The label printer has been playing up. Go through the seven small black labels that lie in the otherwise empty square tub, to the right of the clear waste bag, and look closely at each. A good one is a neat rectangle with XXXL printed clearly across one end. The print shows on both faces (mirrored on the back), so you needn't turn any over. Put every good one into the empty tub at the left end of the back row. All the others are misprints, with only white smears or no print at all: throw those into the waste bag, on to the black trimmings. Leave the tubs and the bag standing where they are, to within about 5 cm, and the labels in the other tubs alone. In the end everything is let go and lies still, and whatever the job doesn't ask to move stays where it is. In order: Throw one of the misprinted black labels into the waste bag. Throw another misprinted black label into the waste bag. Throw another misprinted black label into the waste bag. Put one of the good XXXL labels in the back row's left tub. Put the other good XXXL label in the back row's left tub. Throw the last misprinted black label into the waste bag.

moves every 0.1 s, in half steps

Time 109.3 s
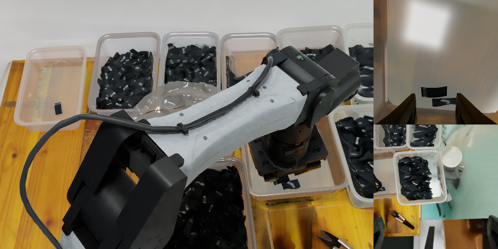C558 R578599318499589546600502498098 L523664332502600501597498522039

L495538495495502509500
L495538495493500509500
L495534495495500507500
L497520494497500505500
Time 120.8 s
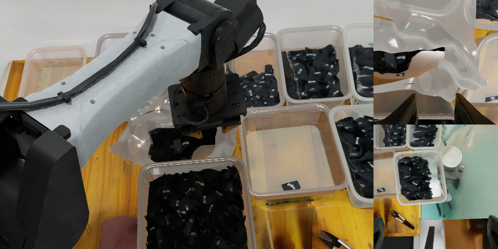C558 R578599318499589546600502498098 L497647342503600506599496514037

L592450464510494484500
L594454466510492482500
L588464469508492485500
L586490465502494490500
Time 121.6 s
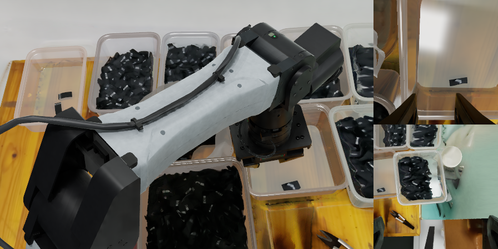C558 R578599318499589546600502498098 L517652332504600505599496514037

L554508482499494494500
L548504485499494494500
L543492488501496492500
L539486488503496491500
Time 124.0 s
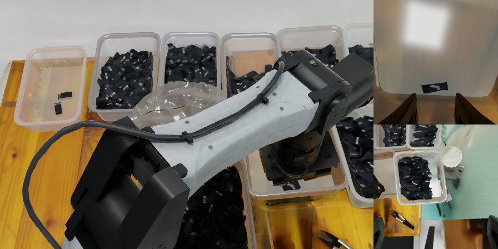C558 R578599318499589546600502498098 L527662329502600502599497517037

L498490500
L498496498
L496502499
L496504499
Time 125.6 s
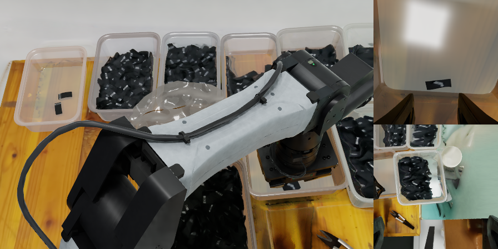C558 R578599318499589546600502498098 L526662328502600502598498518042

L501526496497496505500
L502532498497498505500
L502538498497498507500
L504542497495498507500
L502548498495498507500
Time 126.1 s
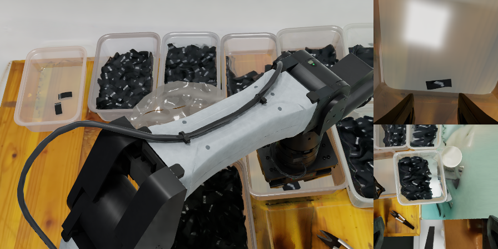C558 R578599318499589546600502498098 L526662328502600501598498519042

L502552498493498509500
L504554497493498509500
L504552497495498509500
L504542499497500507500
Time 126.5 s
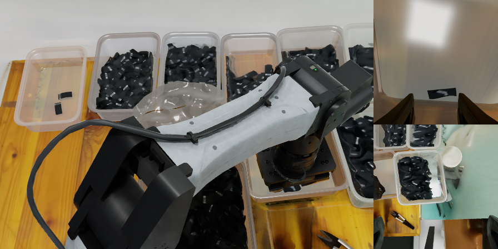C558 R578599318499589546600502498098 L525665328499600500598501519042

L506532499
L506532499
L506532499
L506532499
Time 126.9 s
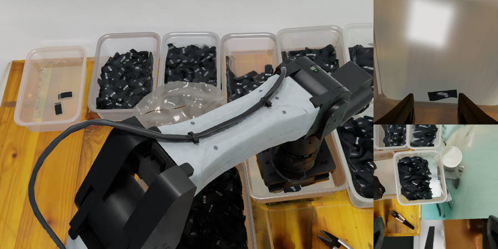C558 R578599318499589546600502498098 L525666328499600499598502519042

L506528499
L508518501
L508512501
L504512501
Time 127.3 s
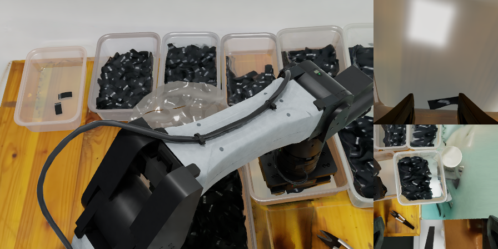C558 R578599318499589546600502498098 L526668328498600499598502519042

L502512500
L500512500
L500512500
L502494502502498498500
L507478505503498493500
L509466507505500491500
L509452507508500489500
L511456506504504489500
L511460504499508490500
L510462502497510490500
L506468497491512493500
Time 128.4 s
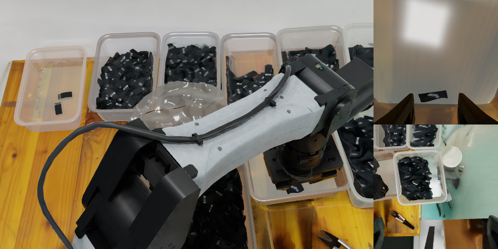C558 R578599318499589546600502498098 L528665329502600500598498518042

L493482493490510499500
L487488492490508501500
L485486492494508501500
L487482496496506501500
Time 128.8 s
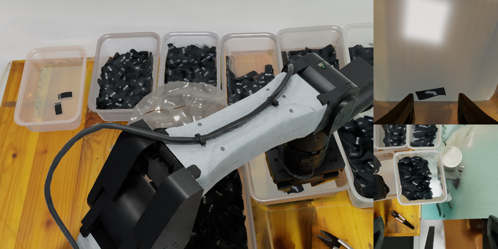C558 R578599318499589546600502498098 L529665328502600497599498516042

L488482498498506500500
L488482500
L490482499
L494482499
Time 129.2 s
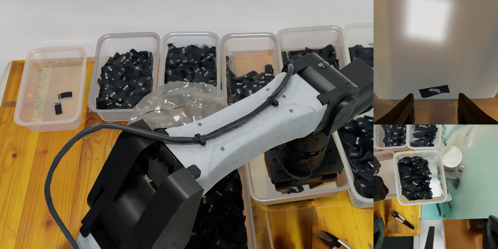C558 R578599318499589546600502498098 L528665327501600495599500513042

L496482501
L498482502
L501482504
L501484504
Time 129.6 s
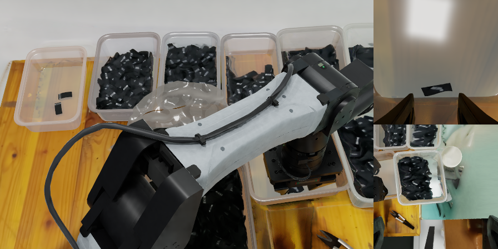C558 R578599318499589546600502498098 L528665326500600494599500512042

L501484506
L501484506
L501488504
L502494502
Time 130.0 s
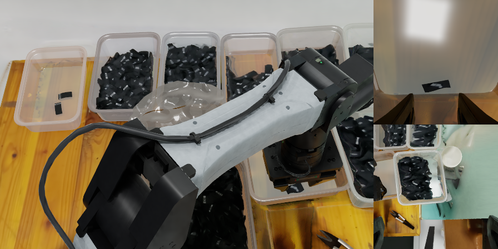C558 R578599318499589546600502498098 L528663327502600496599499513042

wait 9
L500512500498498500500
L500520498496496503500
L500526498496496503500
L500532498495498505500
L500534498495498505500
L500540498495498507500
L500546498495498507500
L498548498493498507500
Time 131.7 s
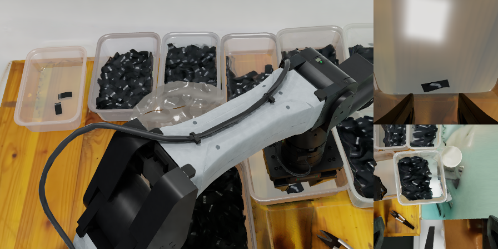C558 R578599318499589546600502498098 L528663327502600495599499513042

L498550498493498507500
L500546498495498507500
L500540498495498507500
L500536500495498505500
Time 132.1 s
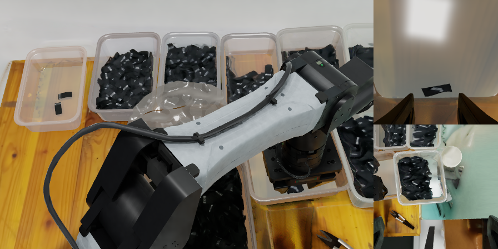C558 R578599318499589546600502498098 L528665327501600494599500513042

L500536500497498505500
L498536498495498505500
L498536498495498505500
L498532498497498505500
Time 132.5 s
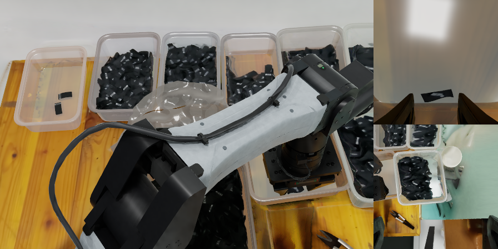C558 R578599318499589546600502498098 L528667327499600493599501513042

L500520500
L502510502
L502510502
L502510502
L502510502
L502510502
L502510502
L502508502
L502508502500500500495
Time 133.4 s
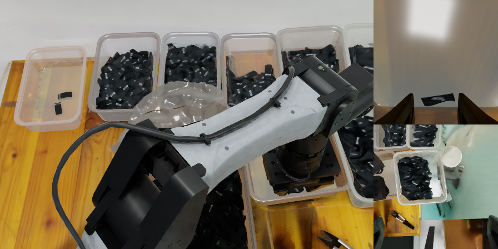C558 R578599318499589546600502498098 L528668327499600493599502514042

L500508500500500500495
L500508500500500502490
L498508498498500502490
L496508499498500502490
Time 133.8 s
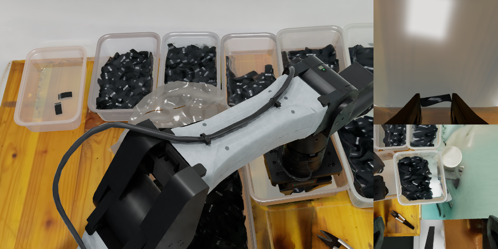C558 R578599318499589546600502498098 L528668327500600493599501514030

L496508499498502502490
L496508499498502502490
L496508499499502504495
L496508499499502504495
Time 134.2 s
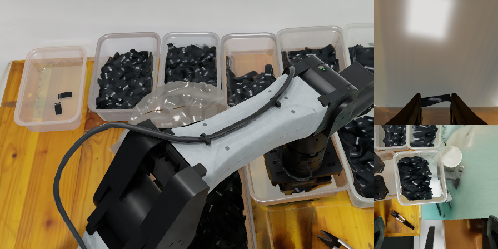C558 R578599318499589546600502498098 L529668327500600493599501515029

L496508499498502502495
L493508497498502502505
L493508497
L493508497
L493508497
L493508497
L493508497
L493508497
L496490499502502500500
L500474500503502495500
L503448504507502491500
L507424505512500486500
L503398506516500483500
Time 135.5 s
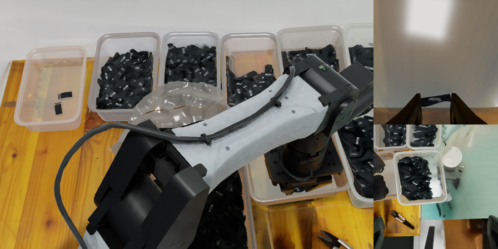C558 R578599318499589546600502498098 L529668327501600493599500515029

L499372504517500479500
L493348505522500474500
L487334508526500472500
L472340514526500472500
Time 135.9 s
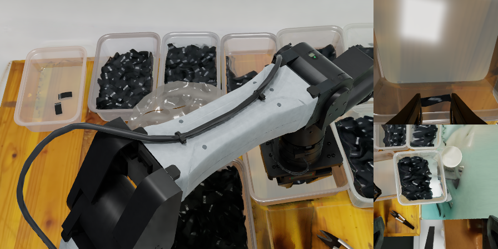C558 R578599318499589546600502498098 L527656326507600498599493515029

L461354522528500474500
L442380531525500478500
L432396534526502482500
L427416541524504486500
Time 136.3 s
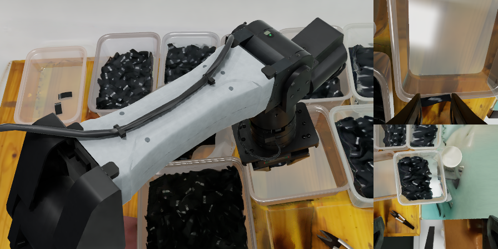C558 R578599318499589546600502498098 L518647329512599503598487518029

L423428542525506488500
L423436542527508490500
L423438542527510492500
L425438541529510492500
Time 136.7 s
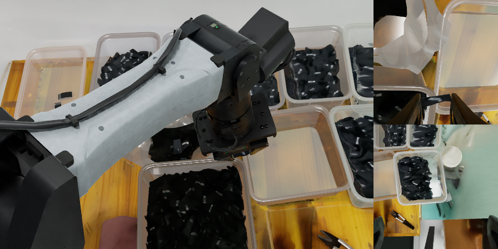C558 R578599318499589546600502498098 L505647334512599506597487519029

L426438545529510492500
L424440544529510494500
L424442546530510496500
L425452541526510498500
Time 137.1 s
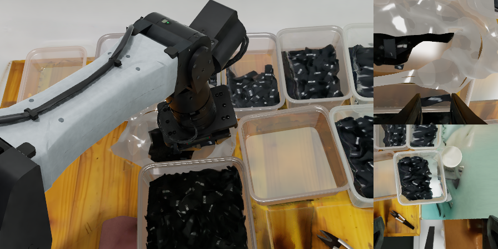C558 R578599318499589546600502498098 L492648340512599510597487519029

L427462541522510501500
L435480536515510504500
L442492533511510506500
L457512527505512509500
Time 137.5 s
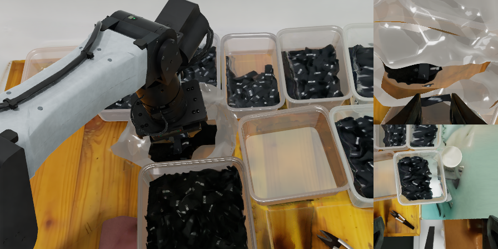C558 R578599318499589546600502498098 L482651344509599511598489518029

L468536519498512512500
L479542511496510511500
L485530508497508509500
L490502512505508503500
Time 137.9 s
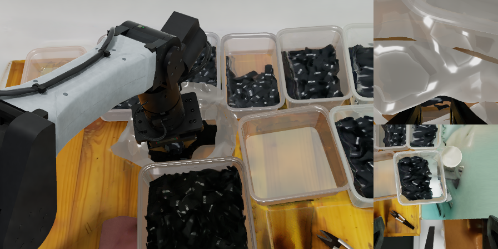C558 R578599318499589546600502498098 L480661345504600503598496517029

L492486511508506501500
L492480511508506501514
L491478509508506501512
L491478507508506501507
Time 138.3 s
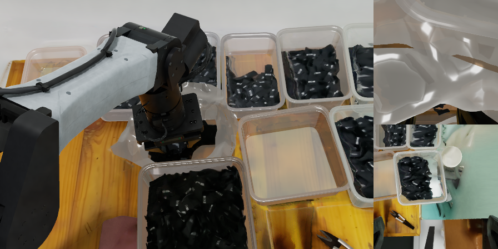C558 R578599318499589546600502498098 L480662345504600503599496516041

L491476507508506501500
L491476507508504501500
L491478505506504501500
L495456505510502499500
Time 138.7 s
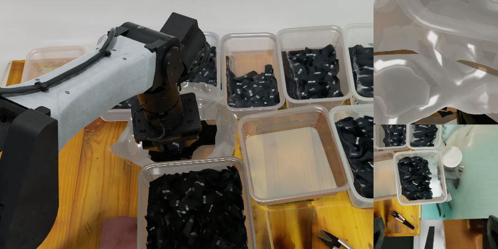C558 R578599318499589546600502498098 L479662346503600504599497515041

L498434502514502496500
L501406504515502494500
L498386502513500494500
L489380496508500497500
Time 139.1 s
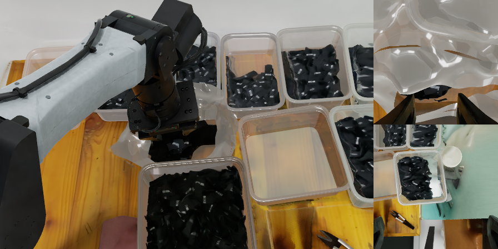C558 R578599318499589546600502498098 L479654347505599510599494514041

L480378491
L463386479
L451390471
L438400465500500502500
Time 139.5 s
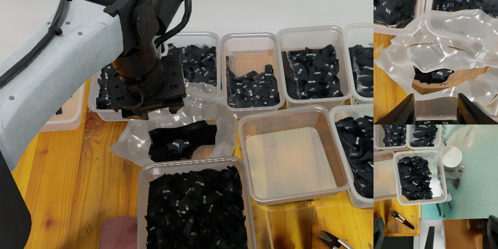C558 R578599318499589546600502498098 L475639348506599513599493514041

L434406461506500499500
L440420462508502499540
L448434463508502499540
L467464469502504502537
